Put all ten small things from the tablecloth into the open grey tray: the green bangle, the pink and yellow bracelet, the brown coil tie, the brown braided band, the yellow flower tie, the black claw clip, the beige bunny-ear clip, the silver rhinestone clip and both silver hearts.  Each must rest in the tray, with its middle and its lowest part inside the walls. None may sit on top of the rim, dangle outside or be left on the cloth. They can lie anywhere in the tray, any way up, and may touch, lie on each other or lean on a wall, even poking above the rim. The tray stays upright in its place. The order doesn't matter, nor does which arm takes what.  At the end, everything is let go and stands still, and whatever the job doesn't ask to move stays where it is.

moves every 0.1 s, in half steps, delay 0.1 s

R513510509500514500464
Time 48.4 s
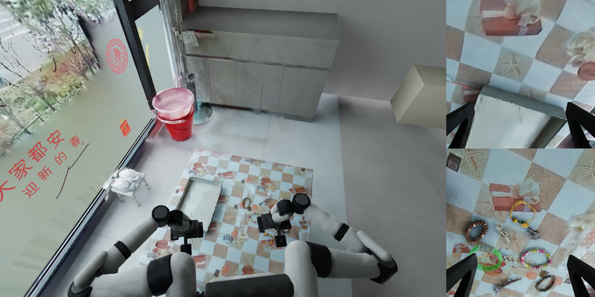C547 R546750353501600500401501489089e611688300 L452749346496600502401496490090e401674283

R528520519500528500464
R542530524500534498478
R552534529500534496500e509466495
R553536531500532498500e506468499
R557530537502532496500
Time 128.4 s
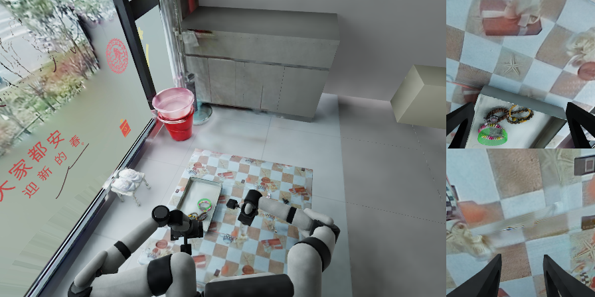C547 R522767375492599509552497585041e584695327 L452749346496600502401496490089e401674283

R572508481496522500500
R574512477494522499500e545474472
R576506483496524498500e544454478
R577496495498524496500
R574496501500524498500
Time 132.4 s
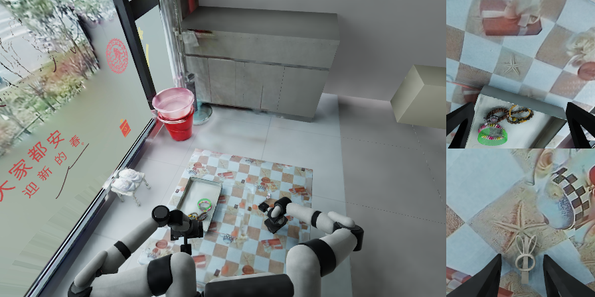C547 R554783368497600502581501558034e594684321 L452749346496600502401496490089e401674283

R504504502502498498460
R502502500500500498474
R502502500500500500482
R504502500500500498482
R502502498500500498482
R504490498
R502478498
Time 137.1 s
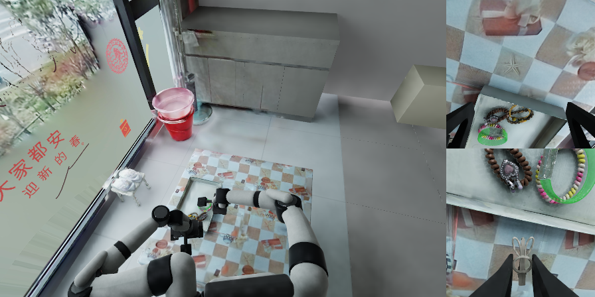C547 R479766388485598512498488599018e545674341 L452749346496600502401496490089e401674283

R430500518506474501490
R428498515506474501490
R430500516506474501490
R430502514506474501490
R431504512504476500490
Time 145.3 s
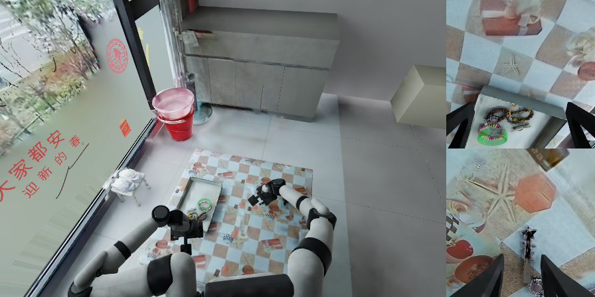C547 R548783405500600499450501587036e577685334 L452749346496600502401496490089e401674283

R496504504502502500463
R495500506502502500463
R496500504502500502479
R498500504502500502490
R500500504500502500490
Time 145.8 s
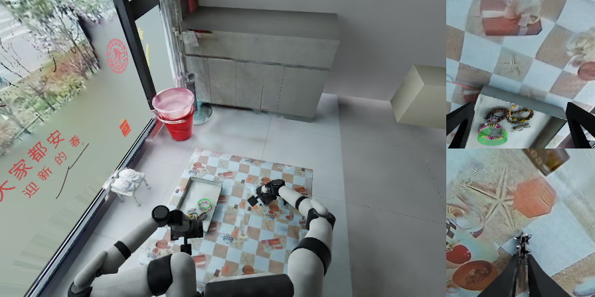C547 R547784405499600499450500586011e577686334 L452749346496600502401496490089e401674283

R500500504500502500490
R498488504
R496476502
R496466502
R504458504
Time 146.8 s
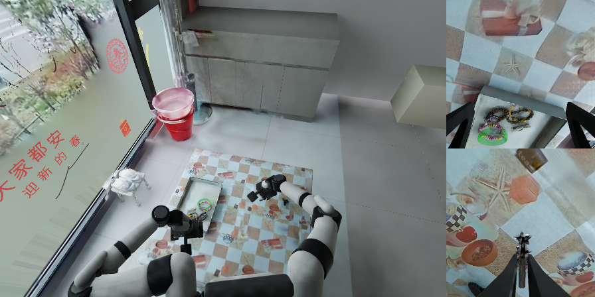C547 R546774407499600501449499586011e579680333 L452749346496600502401496490089e401674283

hold
R502500498
R504500498
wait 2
R480484502502506502490
R457470506504510504490
R435462510505510507490
R428464513505510507490
R421478511503508508490
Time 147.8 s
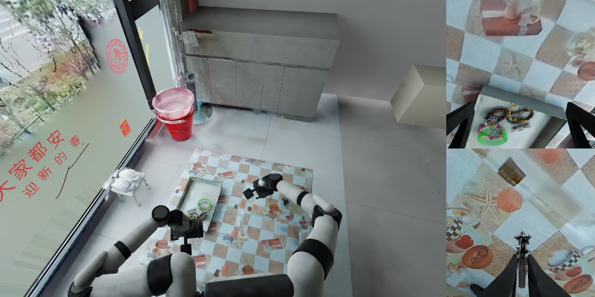C547 R538768408496600503458495591011e578679334 L452749346496600502401496490089e401674283

R419486509503508508490
R419492511503510506490
R417494512505510509490
R413496512505510509490
R421502511505512509490
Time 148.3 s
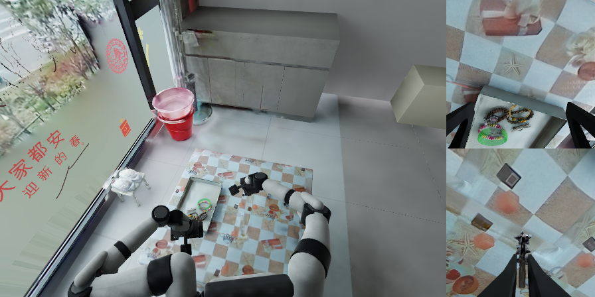C547 R518766410492599507468491594011e569681338 L452749346496600502401496490089e401674283

R420502513505512509490
R418500513505510509490
R418498513505510509490
R418498513507510507490
R420498515507510507490
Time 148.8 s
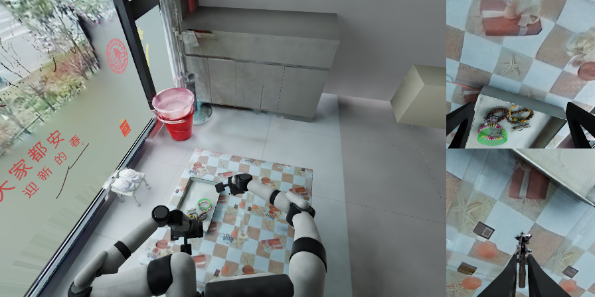C547 R500766413487599511478487597011e556686340 L452749346496600502401496490089e401674283

R418500513507510507490
R420498513507510507490
R419498511505510509490
R421504511505512509490
R421514511507512507490
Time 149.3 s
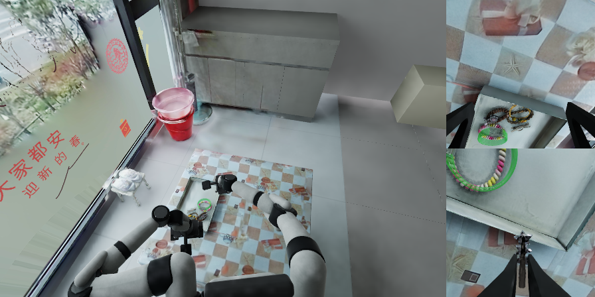C547 R482767417482597517490481598011e541689340 L452749346496600502401496490089e401674283

R435534504506508505490
R450548499504504504490
R472550497
R484544495
R486528497
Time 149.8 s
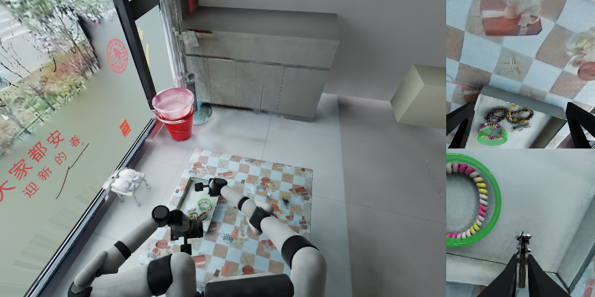C547 R476777417482597519494480598011e528691339 L452749346496600502401496490089e401674283

R486518499
R488508499502498502514
R492502497500498500514
R494500499500500500512
R496500500
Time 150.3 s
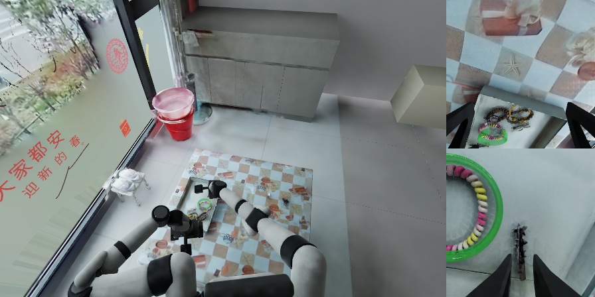C547 R475779418482596520494479598023e525693338 L452749346496600502401496490089e401674283

R494502495
R496502498
hold
R496488500
R496476498
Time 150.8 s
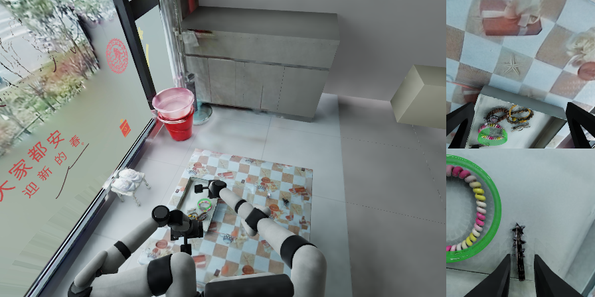C547 R474779416481596518494480598023e526692339 L452749346496600502401496490089e401674283

R499456506
R508444517506502501500
R508442517506502501500
R507446513
R507448509502502498532
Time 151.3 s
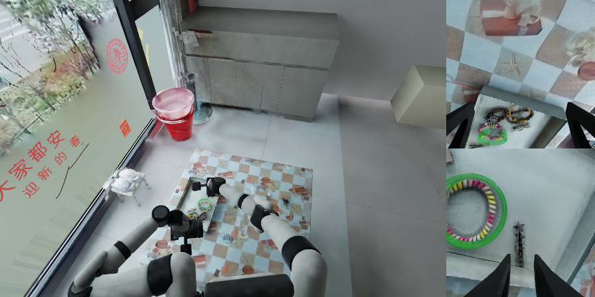C547 R473768416480596519494480598023e530687340 L452749346496600502401496490089e401674283

R505448507502500498532
R504468504502500500519e518494504
R504488504
R506504501
R506504501
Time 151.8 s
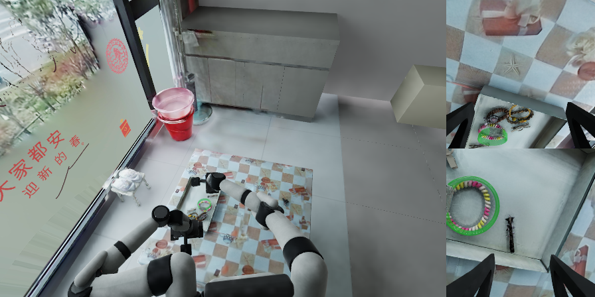C547 R473761417480596520493479597054e534684341 L452749346496600502401496490089e401674283

R504502502
R504500502
hold
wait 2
R506500505e500500500
R515502513504496496500e508500501
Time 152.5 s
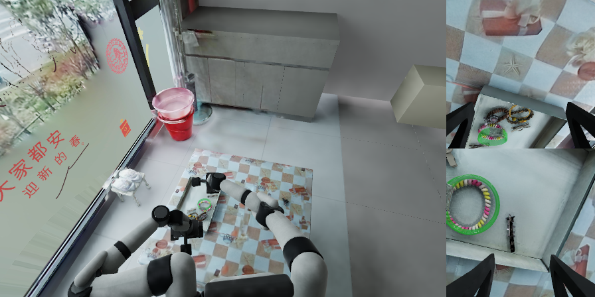C547 R474761417480596520494479597055e535684341 L452749346496600502401496490089e401674283

R530504527511490495500e518502502
R547504538514486495500e530504503
R568506548521484492500e542504504
R579504554525480488500e548504502
R584502552525474486500e552504501
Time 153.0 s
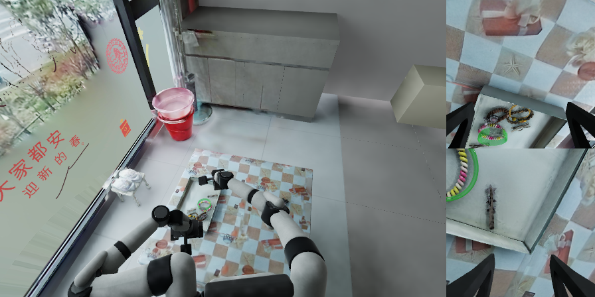C547 R488762428483593532476465591055e543685341 L452749346496600502401496490089e401674283

R590502550523470486500e556502499
R601506541522466484500e560500498
R610510530520464482500e567500494
R617510519518464480500e569498490
R618518503512462477500e569496488
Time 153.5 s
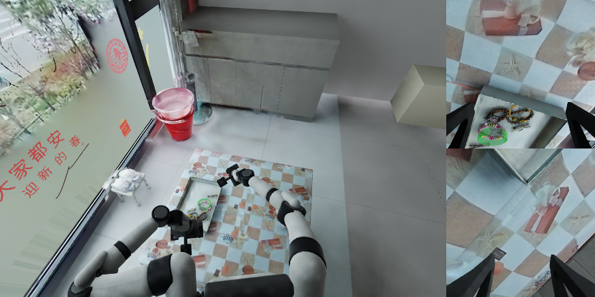C547 R511764435486590542447457573055e557685340 L452749346496600502401496490089e401674283

R622522487506460476500e568492486
R625522473500460476500e566490482
R630522462496462476500e566488480
R629522452492464477500e562486478
R626524439488468479500e559486475
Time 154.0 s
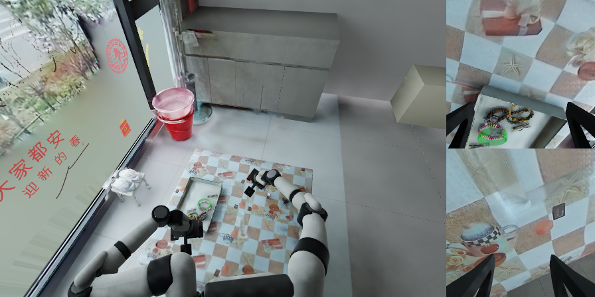C547 R542769428491593537417473548055e572682336 L452749346496600502401496490089e401674283

R623524431484470480500e553484475
R615518428482474482500e546484476
R605512431481480484500e540486478
R590508438483482486500e534486479
R571506446487486491500e526490482
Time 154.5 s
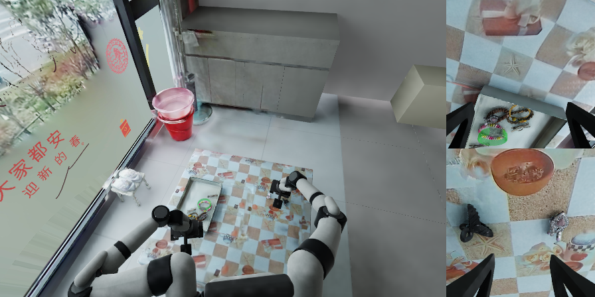C547 R573774410502598520405496530055e584679331 L452749346496600502401496490089e401674283

R550504458488490495500e519492486
R526502474492494497500e511496493
R505500490e504498496
R498500496
R496498500
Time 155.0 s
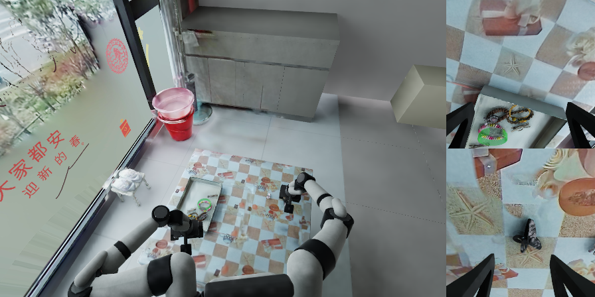C547 R578774405505599516404500527055e586678329 L452749346496600502401496490089e401674283

R496498500
R494498499
R496498500
R496500500
R494500497
R494500497
R496498500
R496498500
R496498500
R496498500
R494498499
R492512499502496502500
R490526499502494502500
R490534497
R486536497
R488526501
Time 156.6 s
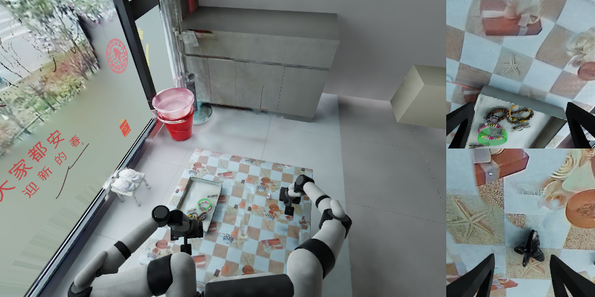C547 R578779404505599516403501525055e585681330 L452749346496600502401496490089e401674283

R490522503
R492516503
R492512501
R492506501500500504460
R492502501500500504460
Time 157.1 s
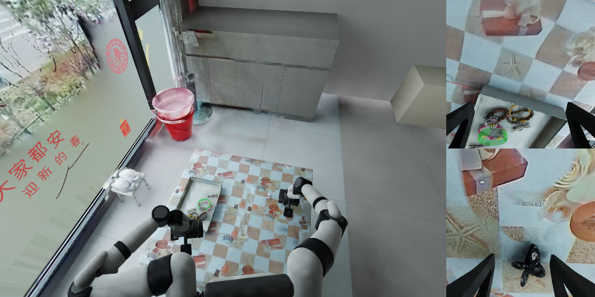C547 R578783404505599516403500525040e584683330 L452749346496600502401496490089e401674283

R490502501502498502460
R490502501502498502469
R492500501500498502469
R494502499500500502469
R496490500
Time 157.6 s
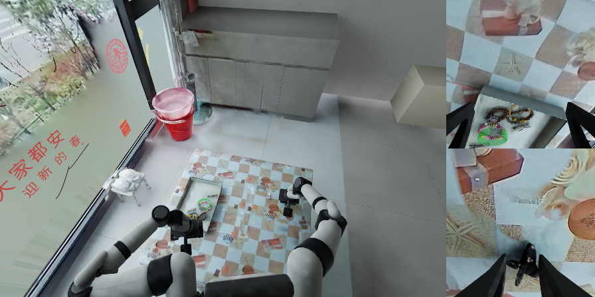C547 R578783405505599516403500525032e584683330 L452749346496600502401496490089e401674283

R494476499
R496466500
R502458504
R504458504
R500460502
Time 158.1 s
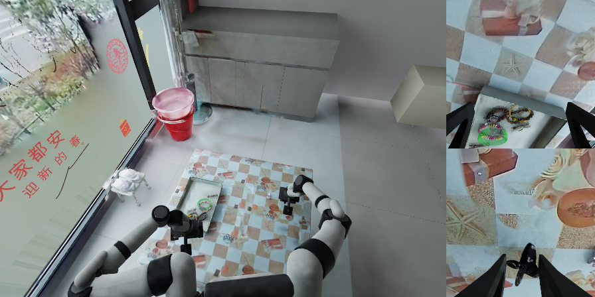C547 R577775405504599517403499525032e586679329 L452749346496600502401496490089e401674283

R500476500
R500490500
R498498496
R498498496
hold
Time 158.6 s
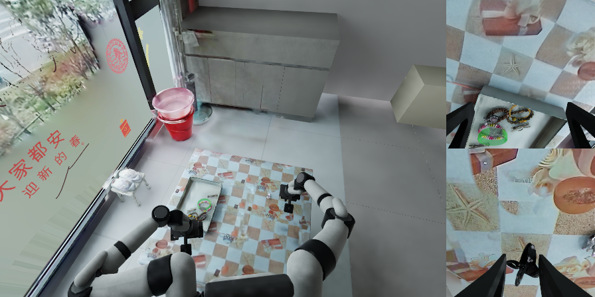C547 R577773405504598517403499525032e587677329 L452749346496600502401496490089e401674283

hold
R496500498
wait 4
R476486498498504504490
R454470498498510504490
R437462506502512504490
R437462510504514504490
R437474506500514504490
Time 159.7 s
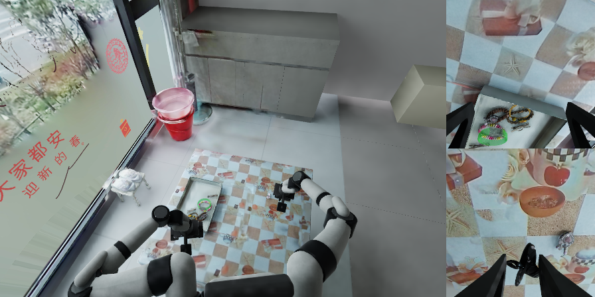C547 R565768404501599515406496533032e587674328 L452749346496600502401496490089e401674283

R436486502500514504490
R429492505500514504490
R417496502499512506490
R417496504499512506490
R420496501499512506490
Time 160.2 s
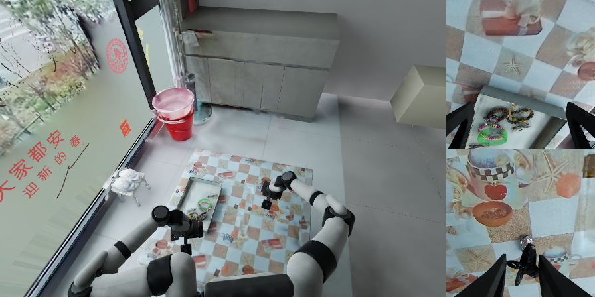C547 R547766404499599513412494546032e585674330 L452749346496600502401496490089e401674283

R421496503499512506490
R422498501500512504490
R420500501500512504490
R416500496499512506490
R418502496499512506490
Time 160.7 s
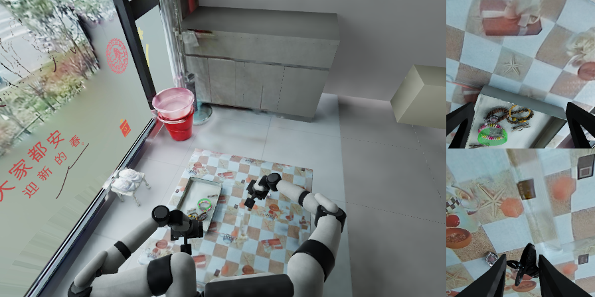C547 R529765405497599513418490557032e579677333 L452749346496600502401496490089e401674283

R420504497497512506490
R420504497497512506490
R418502496497512506490
R420500499497514506490
R418498498499514508490
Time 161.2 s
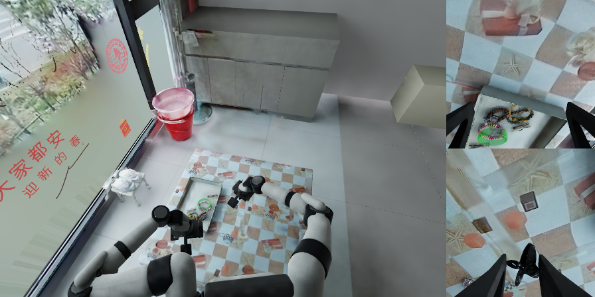C547 R512766404495599511425489565032e571681336 L452749346496600502401496490089e401674283

R420500499499514506490
R422502497497514506490
R420500499497514506490
R420500499497514506490
R420500499497514506490
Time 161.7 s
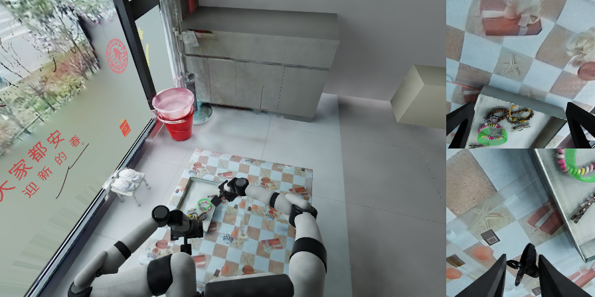C547 R491766404492599510435487575032e558686339 L452749346496600502401496490089e401674283

R420500499499512506490
R420498499499512506490
R420498499499514506490
R422502499499514506490
R422506499500512504490
